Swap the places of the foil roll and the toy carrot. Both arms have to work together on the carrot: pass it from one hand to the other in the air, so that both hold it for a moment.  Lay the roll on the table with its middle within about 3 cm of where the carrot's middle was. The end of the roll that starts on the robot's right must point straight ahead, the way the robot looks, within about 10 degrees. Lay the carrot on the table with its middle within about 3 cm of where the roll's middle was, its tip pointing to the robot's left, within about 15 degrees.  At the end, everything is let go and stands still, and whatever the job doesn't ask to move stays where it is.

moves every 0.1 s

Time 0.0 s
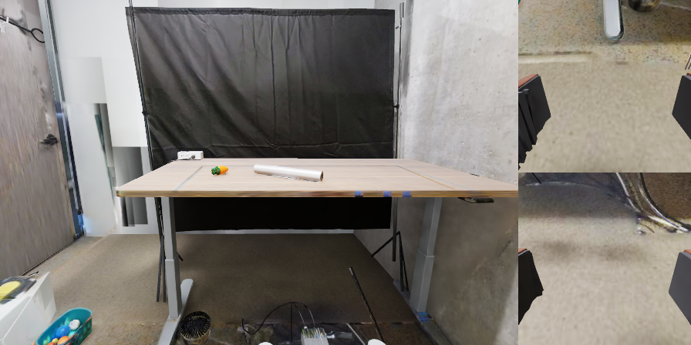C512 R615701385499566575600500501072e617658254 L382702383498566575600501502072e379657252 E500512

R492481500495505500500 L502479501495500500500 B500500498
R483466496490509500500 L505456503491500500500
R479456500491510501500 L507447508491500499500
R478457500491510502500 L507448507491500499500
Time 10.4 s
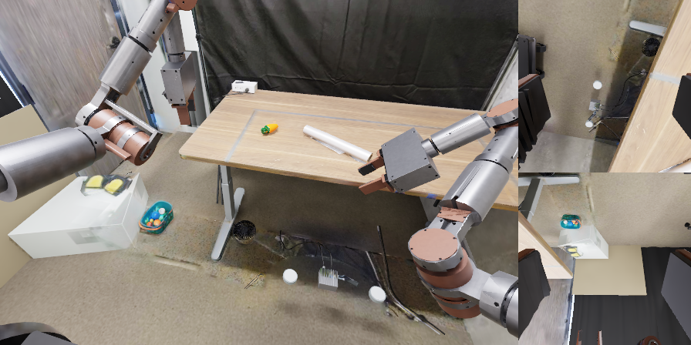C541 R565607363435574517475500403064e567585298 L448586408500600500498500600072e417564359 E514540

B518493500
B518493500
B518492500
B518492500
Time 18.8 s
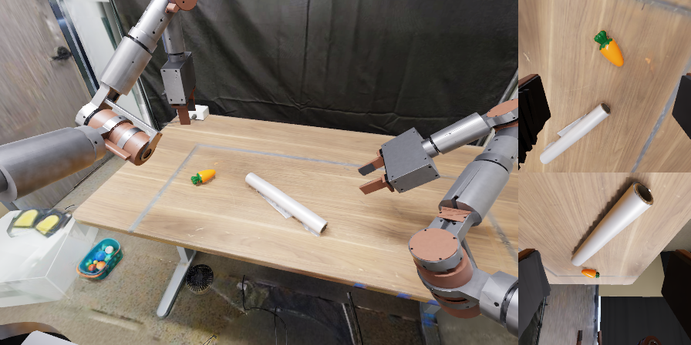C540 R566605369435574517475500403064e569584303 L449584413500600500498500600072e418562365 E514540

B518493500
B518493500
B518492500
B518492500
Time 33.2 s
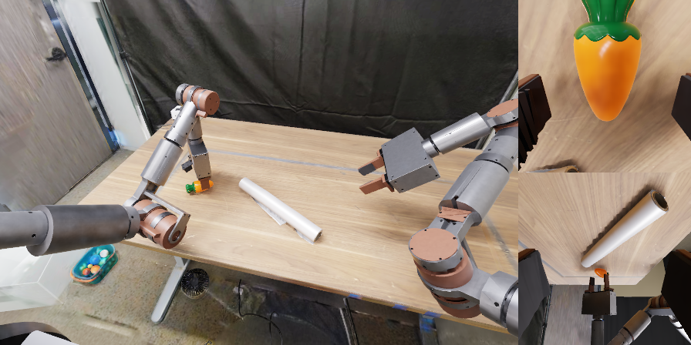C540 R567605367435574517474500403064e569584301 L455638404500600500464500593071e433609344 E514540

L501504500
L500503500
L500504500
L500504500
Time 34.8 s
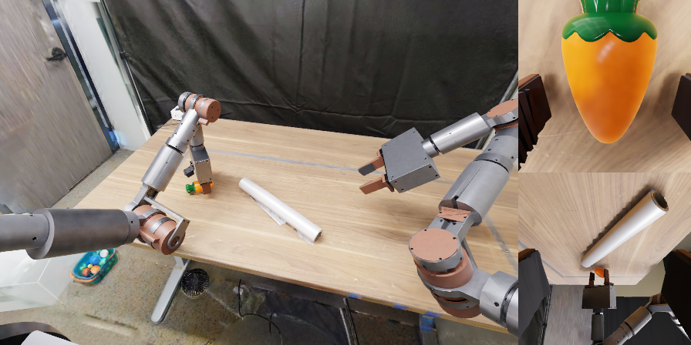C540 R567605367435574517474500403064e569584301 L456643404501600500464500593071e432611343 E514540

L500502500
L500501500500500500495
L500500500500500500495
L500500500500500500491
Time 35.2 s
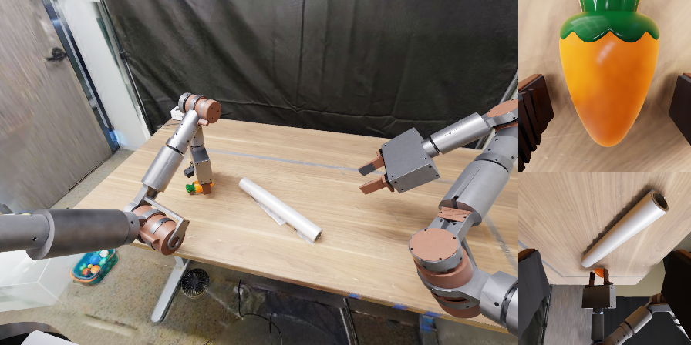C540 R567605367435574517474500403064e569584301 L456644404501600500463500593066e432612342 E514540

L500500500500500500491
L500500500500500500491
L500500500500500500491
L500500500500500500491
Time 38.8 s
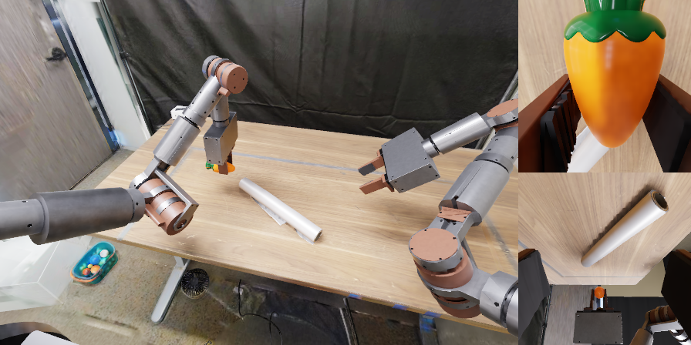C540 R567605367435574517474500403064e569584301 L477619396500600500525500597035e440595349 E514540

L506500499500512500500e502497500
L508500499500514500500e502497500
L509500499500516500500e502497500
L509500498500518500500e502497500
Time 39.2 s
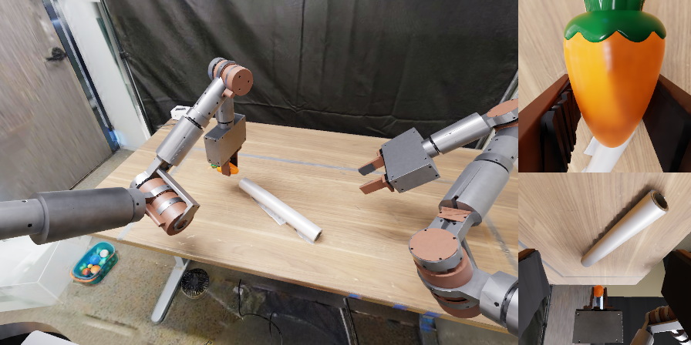C540 R567605367435574517474500403064e569584301 L480620396500600500546500589035e441595349 E514540

L510500498501520500500e503497500
L511501498501521500500e503497500
L512501498500522500500e503496500
L512501498500523500500e504495500
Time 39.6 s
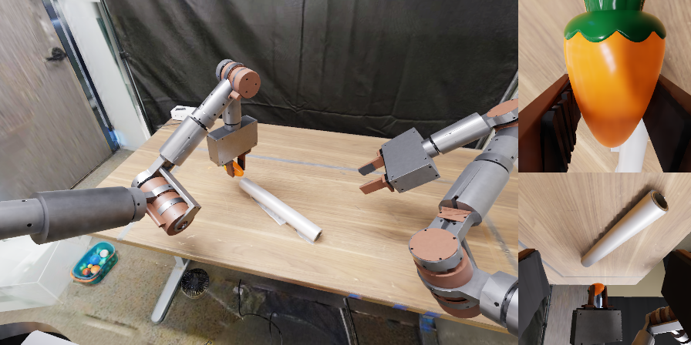C540 R567605367435574517474500403064e569584301 L485621395500600501573499568035e442594349 E514540

L512501497500524500500e504496500
L513501496500525500500e504496500
L513501496501527500500e504496500
L513501496501527501500e504496500
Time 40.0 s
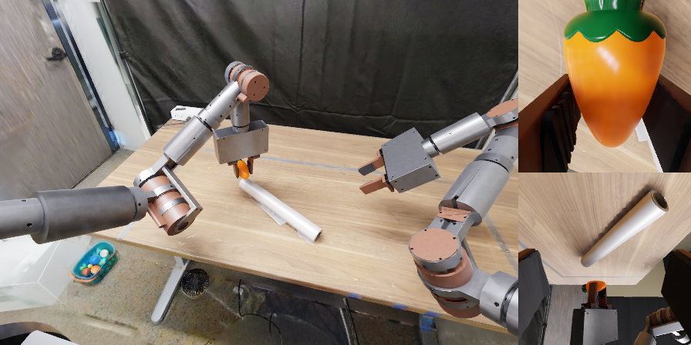C540 R567605367435574517474500403064e569584301 L490621393500600501594499534035e444592349 E514540

L514502496500527501500e504494500
L514502496500528500500e504495500
L513502496500529500500e504496499
L513502495500529500500e505496499
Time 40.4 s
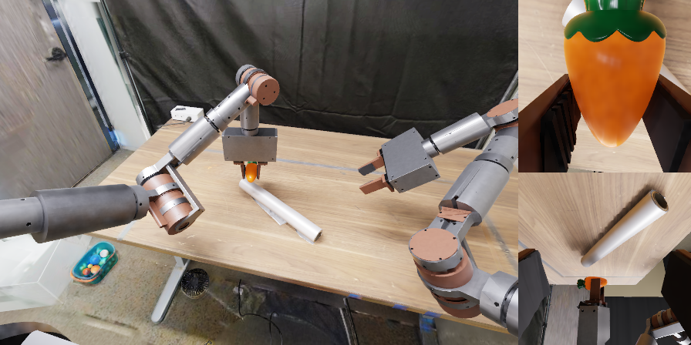C540 R567605367435574517474500403064e569584301 L496623391501600501599500490035e446590349 E514540

L513502495500528500500e504496499
L513502495501528501500e504495500
L513502495501528501500e504495500
L512502495500528500500e504496499
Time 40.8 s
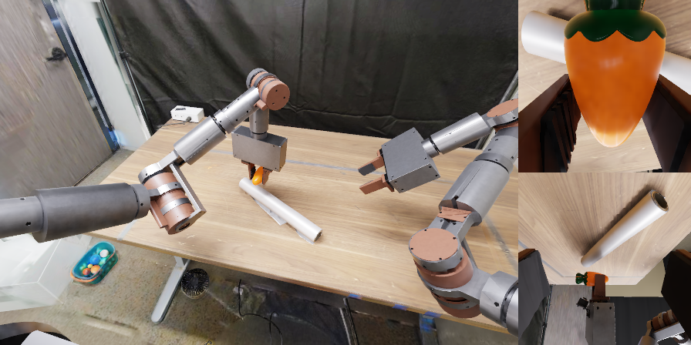C540 R567605367435574517474500403064e569584301 L502624389500600501585500448035e447588349 E514540

L511502495500528500500e504496499
L512503494500527500500e504495499
L511503494500526501500e504495499
L510502495500525501500e504495499
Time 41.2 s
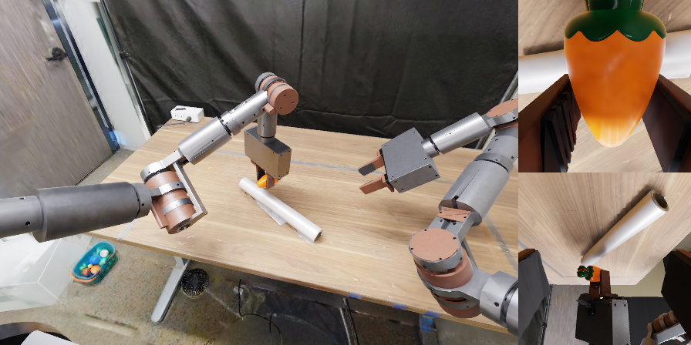C540 R567605367435574517474500403064e569584301 L507625386500600501557501418035e449587348 E514540

L510502495500525500500e504496499
L509503495500524500500e503496499
L509502496500522500500e503496499
L508502496500521500500e504495499
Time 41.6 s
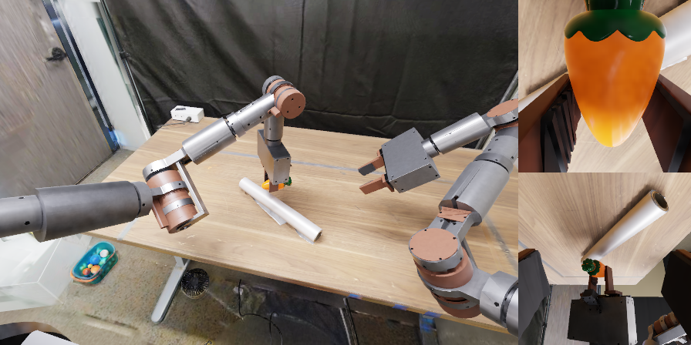C540 R567605367435574517474500403064e569584301 L511626384500600500523500403035e451585348 E514540

L508502495500520500500e503496499
L507502496500518501500e503496499
L506502497500517501500e503496499
L505501497500516500500e502497499
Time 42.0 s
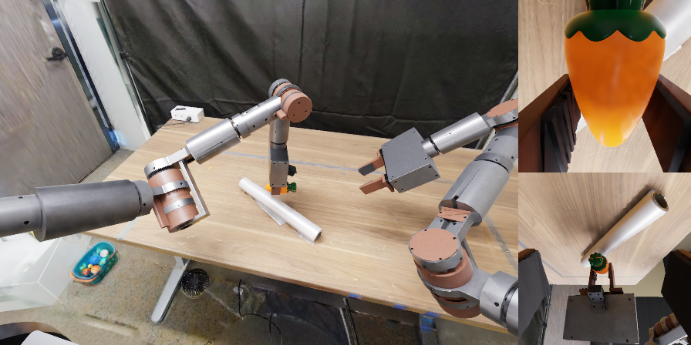C540 R567605367435574517474500403064e569584301 L514627383500600500496500400035e452584348 E514540

L505501497500514500500e501498500
L505501498500511500500e502498499
L503501498500509500500e501499499
L503501498500508500500e501499500
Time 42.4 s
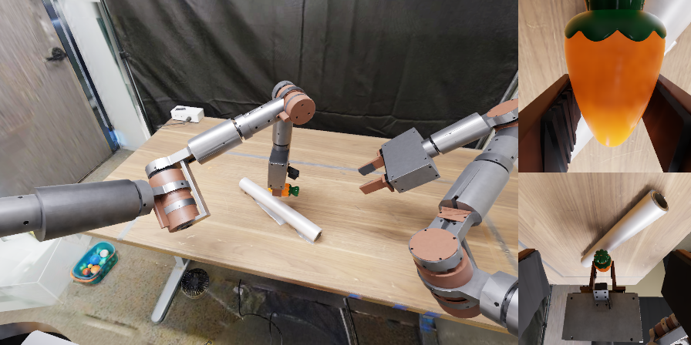C540 R567605367435574517474500403064e569584301 L515628382500600500479500402035e453583347 E514540

L502500499500506500500e501499500
L501500500500503500500e500499500
Le500499500
hold
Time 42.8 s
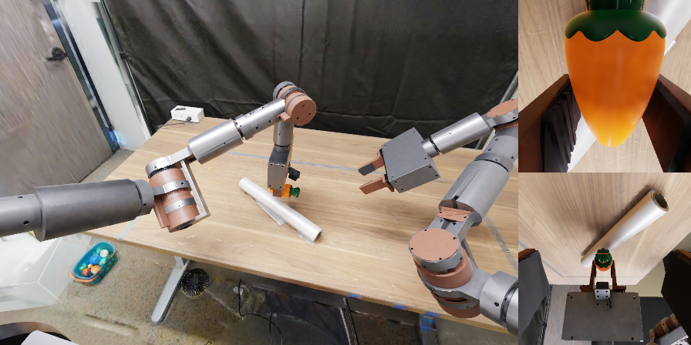C540 R567605367435574517474500403064e569584301 L516628382500600500476500403035e453583347 E514540

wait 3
R497501504e501502499
R488505512502500498500e502508498
R476510519503500497500e503517495
R463515522503500497500e506523493
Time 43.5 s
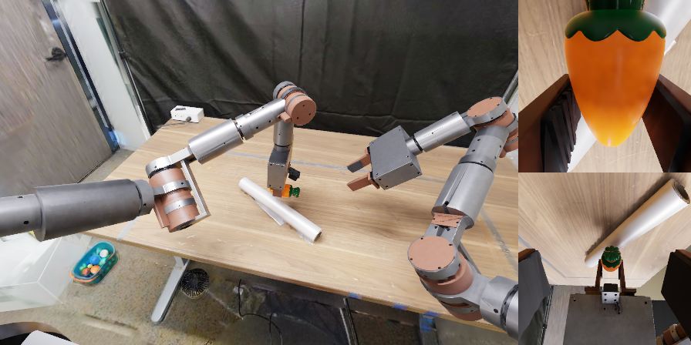C540 R559608373437575520474504404064e570589300 L516628382500600500475500403035e453583347 E514540

R454522518e507526491
R449528509499499501500e508527490
R450530501497499502500e508525490
R459527496496499502500e507519492
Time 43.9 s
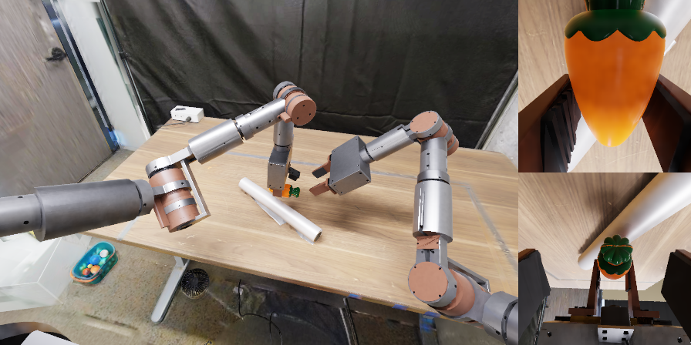C540 R538619377436574519474502403064e573599296 L516628382500600500475500403035e453583347 E514540

R476518496497499501500e504511495
R492508498e502504498
hold
hold
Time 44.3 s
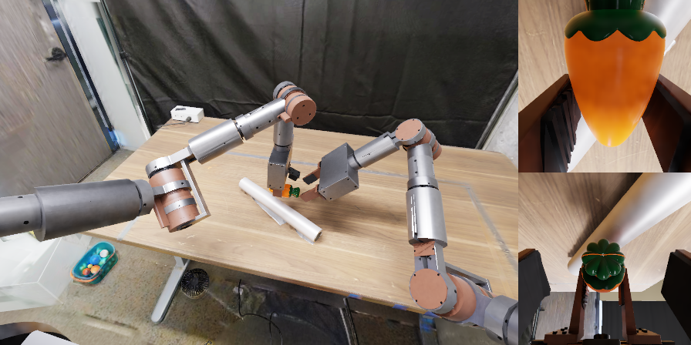C540 R534622376435574517475500403064e574602295 L516628382500600500475500403035e453583347 E514540

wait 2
R496501501
R493503502
R492504502e510505501
R493504501e514506501
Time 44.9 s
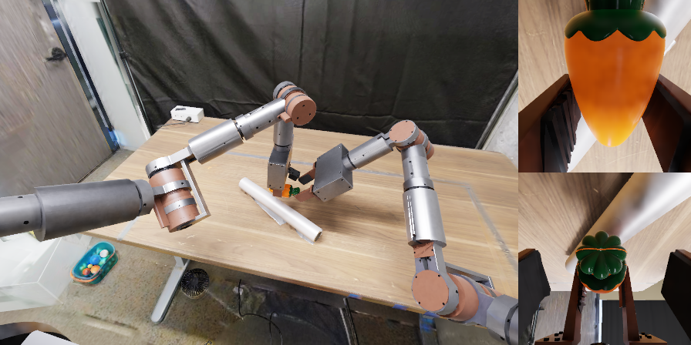C540 R530623377435574517475500403064e575602295 L516628382500600500475500403035e453583347 E514540

R496504501
R496503502
R496502501
R496502501e513504502
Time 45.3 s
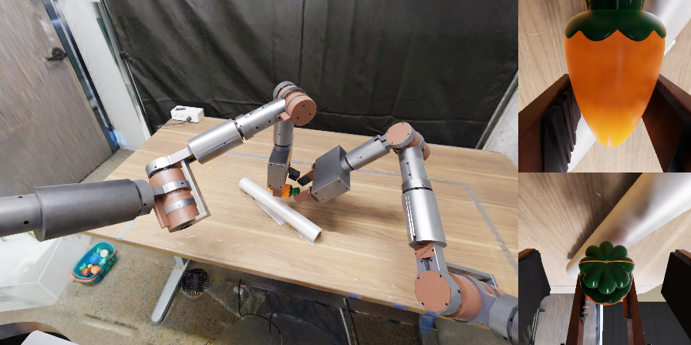C540 R529625378435574517474499403064e577603295 L516628382500600500475500403035e453583347 E514540

R496502501e517505502
R498503500
R498502501
R497501501
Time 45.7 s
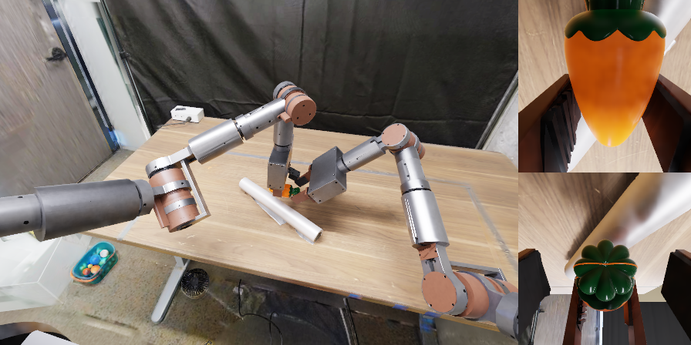C540 R528626378436575517474499403064e581604296 L516628382500600500475500403035e453583347 E514540

R497501501e510502502
R498501501e513502502
R499502500
R499501501
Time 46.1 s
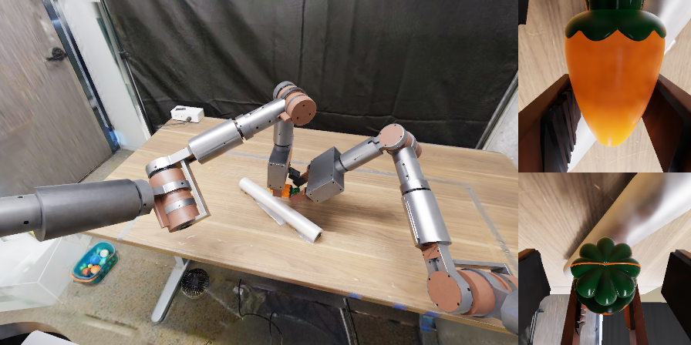C540 R527627379435575517474500403064e584604297 L516628382500600500475500403035e453583347 E514540

R498501500
R498501500e509501501
R497501501e511501502
hold
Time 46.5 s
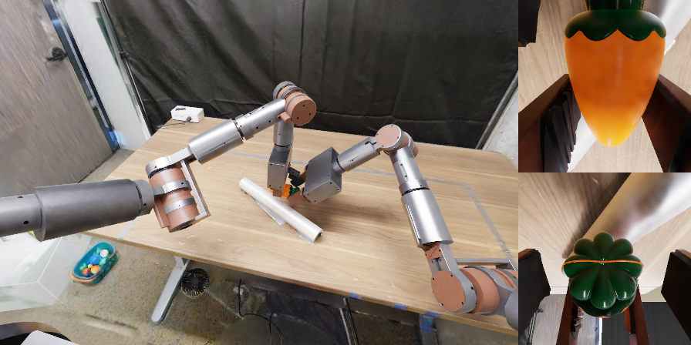C540 R525627379435574517475500403064e586604297 L516628382500600500475500403035e453583347 E514540

R499501501
R498501500
R498501500
Re508500502
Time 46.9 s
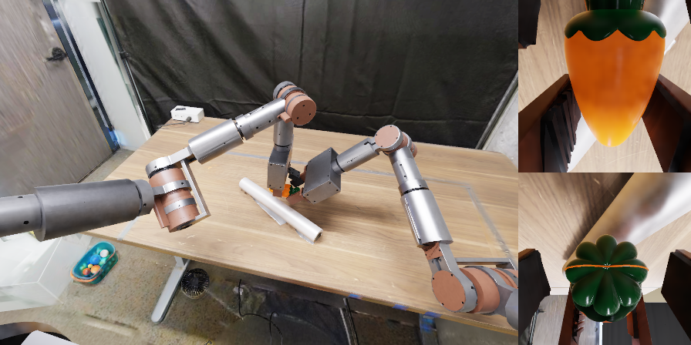C540 R525628379435574517474499403064e586604297 L516628382500600500475500403035e453583347 E514540

R499500500500500500495e509500502
R501500500500500500495
R500500500500500500491
R500500500500500500491
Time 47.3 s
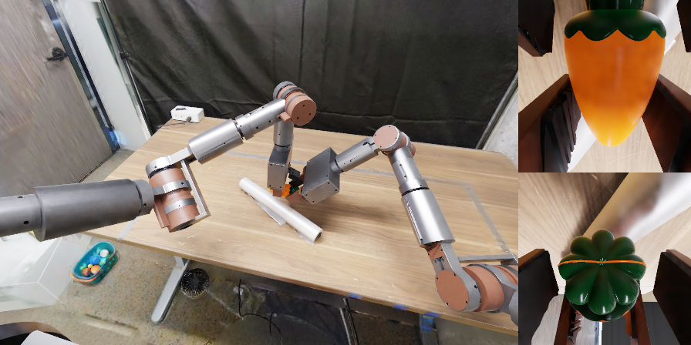C540 R524628379435574517475500403053e588604298 L516628382500600500475500403035e453583347 E514540

R500499500500500500491
R500500500500500500491
R500500500500500500491
R500500500500500500491
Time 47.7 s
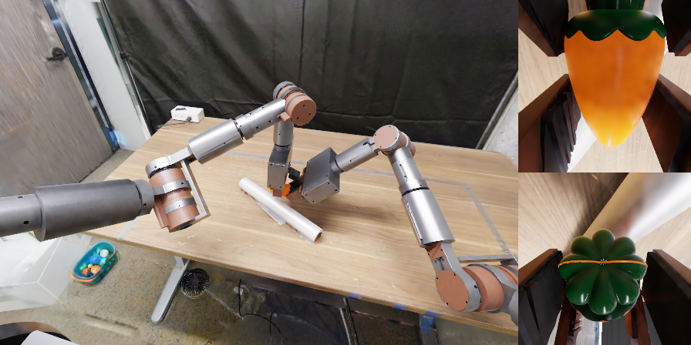C540 R524628379435574517474500403040e588604298 L516628382500600500475500403035e453583347 E514540

R500499500500500500491
R500499500500500500491
R500500500500500500491
R500500500500500500491
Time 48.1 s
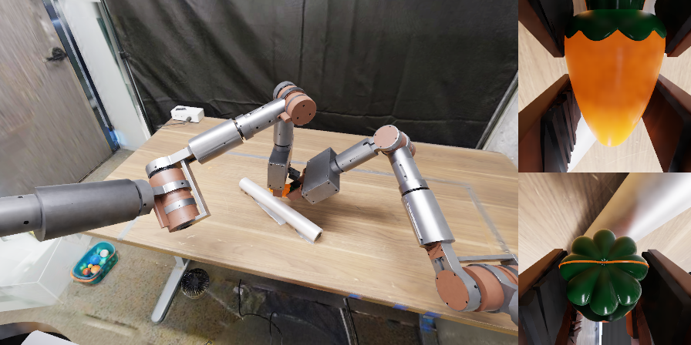C540 R524628379435574517474500403036e588604298 L516628382500600500475500403035e453583347 E514540

R500500500500500500495
R500500500500500500495
R500499500500500500495
R500499500500500500506
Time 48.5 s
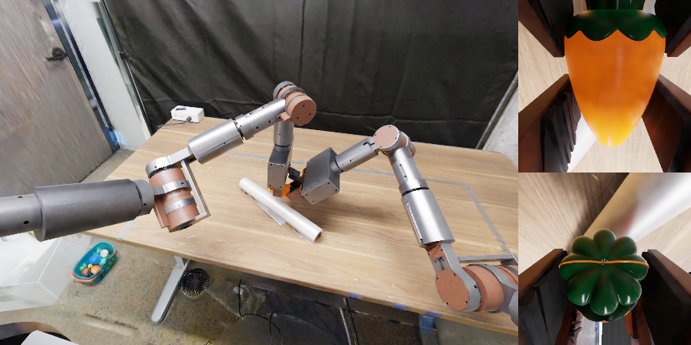C540 R524628379435574517474500403036e588604298 L516628382500600500475500403035e453583347 E514540

hold
hold
L499500500500500500519
L500499500500500500519
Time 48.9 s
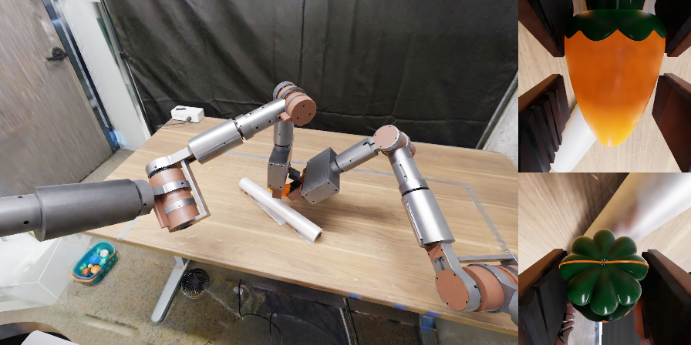C540 R524628379435574517474500403036e588604298 L516628382500600500475500403051e453583347 E514540

L500500500500500500505
hold
hold
hold
L490487502500500500518
